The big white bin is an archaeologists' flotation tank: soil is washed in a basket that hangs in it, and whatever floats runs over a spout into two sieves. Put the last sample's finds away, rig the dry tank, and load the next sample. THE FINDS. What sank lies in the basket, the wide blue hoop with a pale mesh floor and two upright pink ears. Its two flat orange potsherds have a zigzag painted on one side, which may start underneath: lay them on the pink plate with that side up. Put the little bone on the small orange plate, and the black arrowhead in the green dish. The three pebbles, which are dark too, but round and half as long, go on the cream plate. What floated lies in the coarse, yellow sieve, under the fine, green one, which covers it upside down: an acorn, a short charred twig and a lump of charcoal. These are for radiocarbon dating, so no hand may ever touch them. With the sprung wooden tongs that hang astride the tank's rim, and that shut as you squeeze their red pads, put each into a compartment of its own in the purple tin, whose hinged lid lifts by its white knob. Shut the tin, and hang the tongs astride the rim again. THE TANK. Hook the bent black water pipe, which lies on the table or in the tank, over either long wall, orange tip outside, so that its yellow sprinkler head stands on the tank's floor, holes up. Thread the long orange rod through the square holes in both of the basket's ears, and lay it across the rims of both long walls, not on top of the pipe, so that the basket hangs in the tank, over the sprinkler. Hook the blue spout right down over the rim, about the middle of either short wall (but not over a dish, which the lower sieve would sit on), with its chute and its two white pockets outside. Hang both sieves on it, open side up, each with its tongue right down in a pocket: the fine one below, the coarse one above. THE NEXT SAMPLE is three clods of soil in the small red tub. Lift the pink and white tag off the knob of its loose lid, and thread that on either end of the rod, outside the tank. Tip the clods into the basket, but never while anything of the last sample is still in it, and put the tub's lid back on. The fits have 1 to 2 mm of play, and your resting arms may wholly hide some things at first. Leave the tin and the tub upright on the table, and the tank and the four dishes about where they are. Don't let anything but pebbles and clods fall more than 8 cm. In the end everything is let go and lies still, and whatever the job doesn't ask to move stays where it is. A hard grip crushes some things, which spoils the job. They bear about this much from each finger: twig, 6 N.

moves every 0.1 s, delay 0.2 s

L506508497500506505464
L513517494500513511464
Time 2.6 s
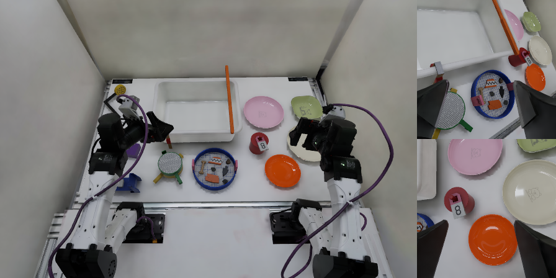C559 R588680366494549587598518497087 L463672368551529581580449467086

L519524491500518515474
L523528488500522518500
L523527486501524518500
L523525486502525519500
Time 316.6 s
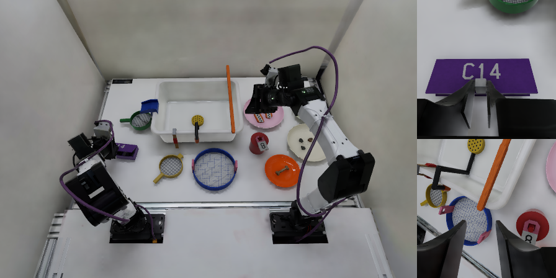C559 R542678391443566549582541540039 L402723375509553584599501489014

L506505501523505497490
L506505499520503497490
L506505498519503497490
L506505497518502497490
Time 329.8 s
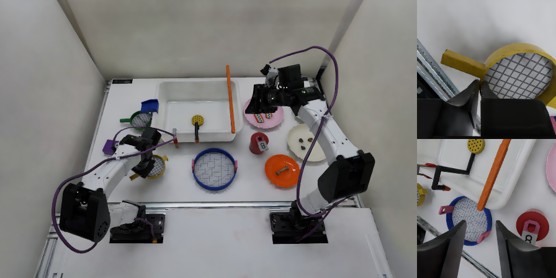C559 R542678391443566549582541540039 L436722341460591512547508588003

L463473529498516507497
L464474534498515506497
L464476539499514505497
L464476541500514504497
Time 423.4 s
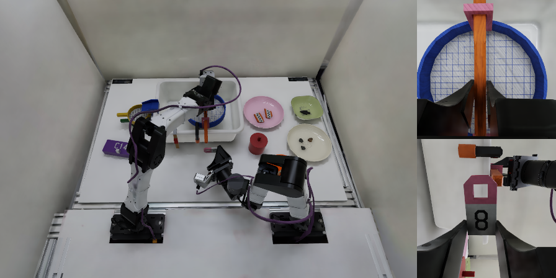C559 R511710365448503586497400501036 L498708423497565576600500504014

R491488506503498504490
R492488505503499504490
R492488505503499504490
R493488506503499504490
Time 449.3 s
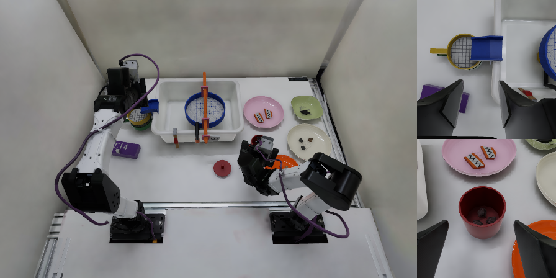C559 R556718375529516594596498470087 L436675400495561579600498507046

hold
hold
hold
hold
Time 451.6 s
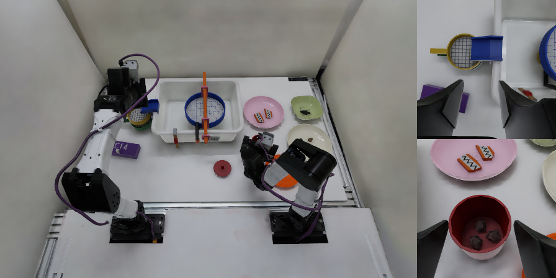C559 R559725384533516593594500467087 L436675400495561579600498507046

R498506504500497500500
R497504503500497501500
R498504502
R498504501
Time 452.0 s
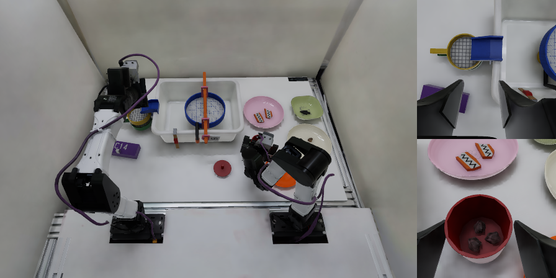C559 R560727385532516593595499467087 L436675400495561579600498507046

R498504501
R498504501
R498504501
R499504500
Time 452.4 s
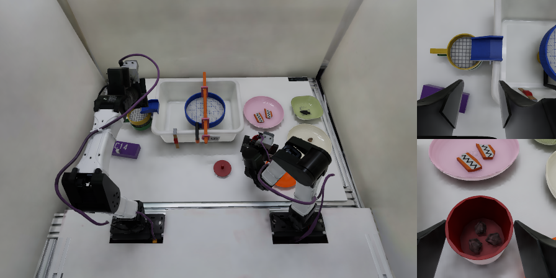C559 R560727385532516593595500468087 L436675400495561579600498507046

R499503500
hold
hold
R501501499
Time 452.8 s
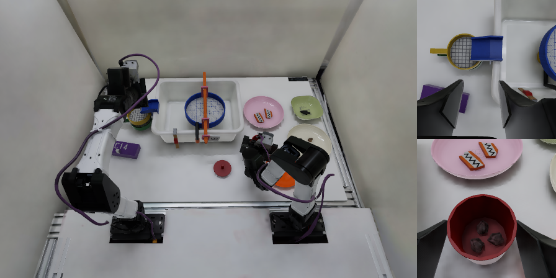C559 R559728385530517594595500469087 L436675400495561579600498507046

R502501498
R502501498
R502501498
R502501498
R502501498
R502501498
R502501498
R501501499
hold
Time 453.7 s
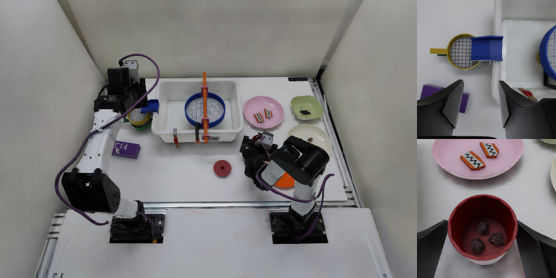C559 R559728385530517594595500470087 L436675400495561579600498507046

hold
hold
R501500500500500499460
R501500500500500499460
R501500500500500499460
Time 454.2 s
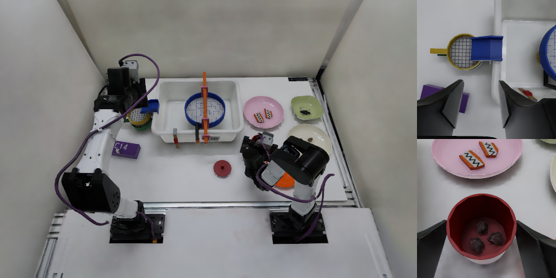C559 R559728385530517594595500470081 L436675400495561579600498507046

R500500500500500500460
R500500500500500500460
R500500500500500500460
R499490499
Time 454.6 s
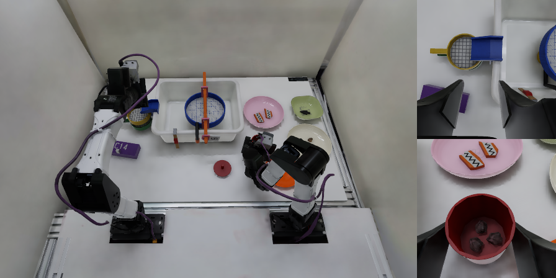C559 R559728385530517594595500470074 L436675400495561579600498507046

R499480499501500501490
R507467501497497495490
R515456504494494490490
R517456508491491484490
R514462510487488480490
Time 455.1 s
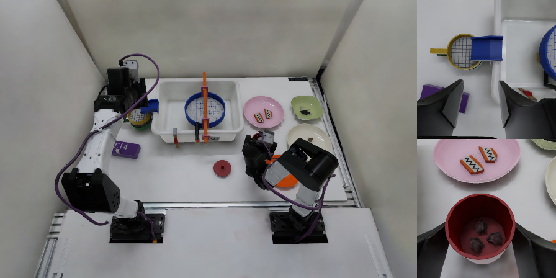C559 R560722385529517594595498470074 L436675400495561579600498507046

R504468514484484477490
R497464519484482477490
R489458524485480478490
R486456525486480479490
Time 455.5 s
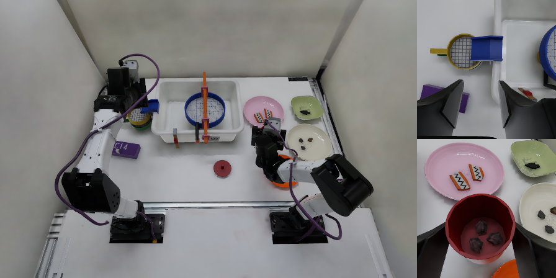C559 R567710388526520594595480478074 L436675400495561579600498507046

R478457529486479480490
R475458530487479481490
R468460534487479481490
R463465537487478481490
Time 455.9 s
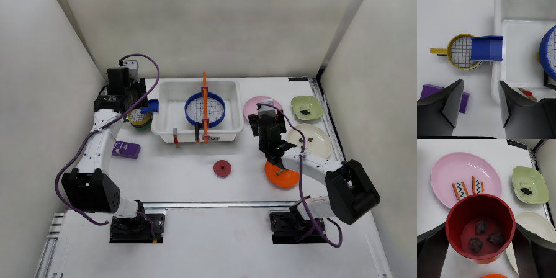C559 R564697396516528595592460497074 L436675400495561579600498507046

R461474536487480481490
R461479533489481483490
R466483526491484486490
R465486524492485486490
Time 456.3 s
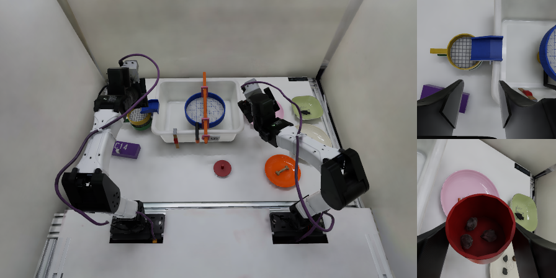C559 R554688408505537593581445518074 L436675400495561579600498507046

R461486524493485486490
R463486520495487489490
R458488518495486488490
R458490516494486485490
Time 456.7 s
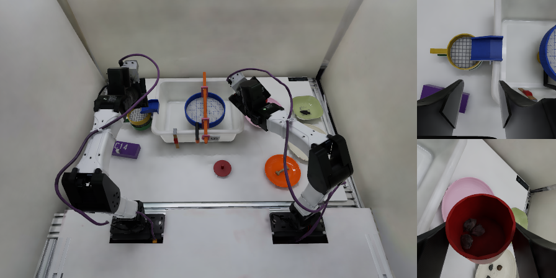C559 R546687417500545589569435533074 L436675400495561579600498507046

R456489517495486482490
R457491514495486479490
R465491507496489476490
R473488504497491474490
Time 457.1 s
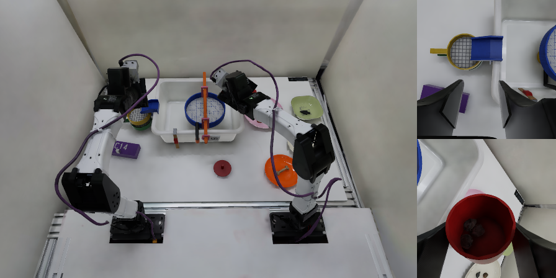C559 R534687423497552585553428545074 L436675400495561579600498507046

R481484501499494473490
R485482500500495472490
R489481499501497473490
R490481499501497473490
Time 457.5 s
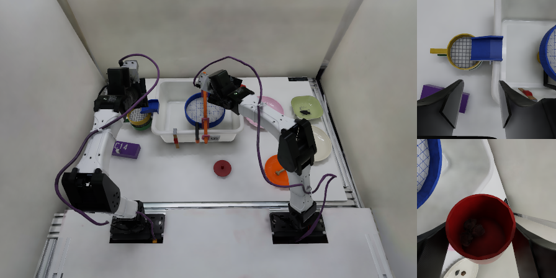C559 R525688425500557582529421554074 L436675400495561579600498507046

R490481498502498473490
R491480497502498473490
R491479496503498473490
R491479496503498472490
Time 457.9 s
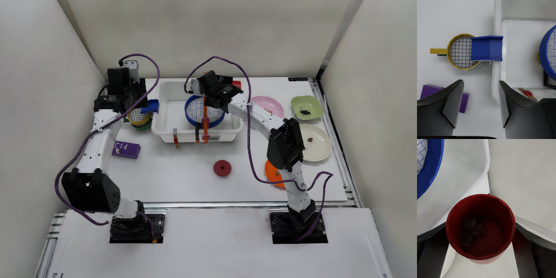C559 R521687426511556582505417556074 L436675400495561579600498507046

R491478496503499472490
R490477496504499472490
R490476495504499472490
R491476494504499471490
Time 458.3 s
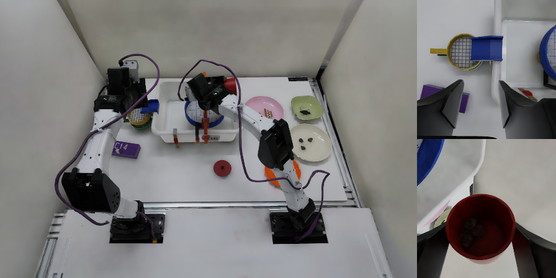C559 R518686426520552583482419555074 L436675400495561579600498507046

R491474494504499471490
R491473494505499471490
R492473493505500471490
R492472493506501472490
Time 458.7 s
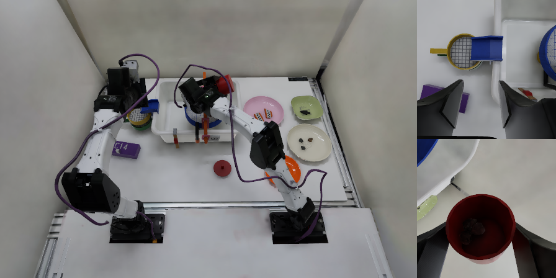C559 R515684426530544585459426553074 L436675400495561579600498507046

R491472494507502473490
R490472495507502473490
R491473495507502480490
R493476495507502486490
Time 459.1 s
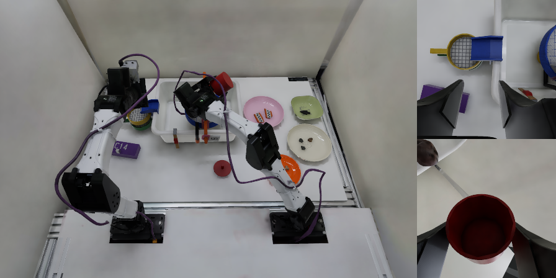C559 R513682425538534586439440551074 L436675400495561579600498507046

R495480494507502493490
R496484494506502496490
R497488493505502498490
R497488492504502499490
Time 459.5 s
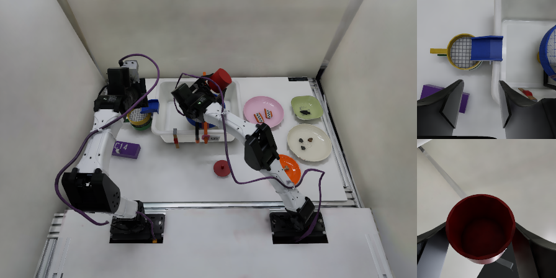C559 R512679426542526587431447549074 L436675400495561579600498507046

R497489493504502500490
R498492495
R500493498
R502495500
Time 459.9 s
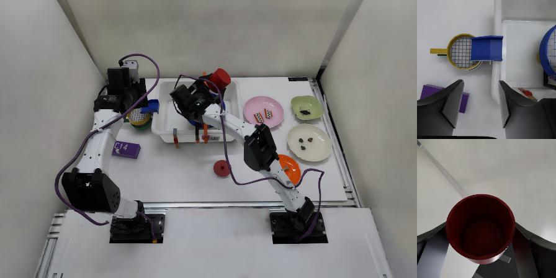C559 R511677424543523587430448549074 L436675400495561579600498507046

R502497501
hold
R502502501
R501503501
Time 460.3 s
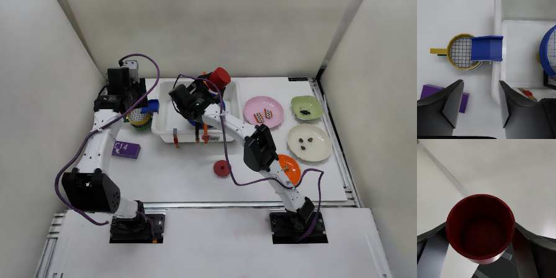C559 R510675424544521587431446548074 L436675400495561579600498507046

R501504501
R501503501
R501503502
R500503502
